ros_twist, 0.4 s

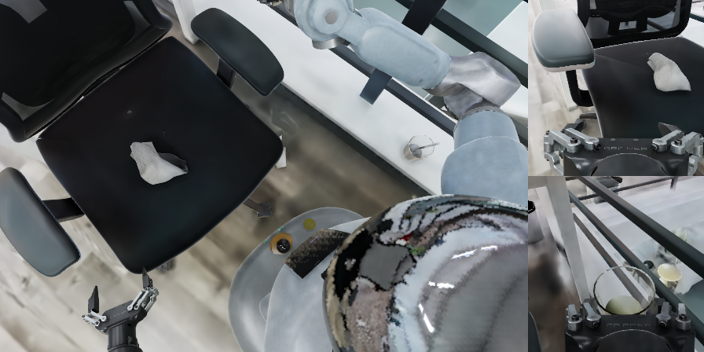R 598 -341 657, 72 -24 -65, -31 -95 0, 70. L 300 320 568, 78 -24 -58, -29 -96 0, 104. Camera 138 57 1385, 16 -13 -98, -63 -78 0

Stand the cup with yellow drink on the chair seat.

right_twist: {linear: {x: 0.036, y: 0.154, z: 0.126}, angular: {x: 0.01, y: -0.01, z: 0.23}}
right_gripper: {position: 0.068}
left_twist: {linear: {x: 0.000, y: 0.000, z: 0.000}, angular: {x: 0.00, y: 0.00, z: 0.00}}
left_gripper: {position: 0.104}
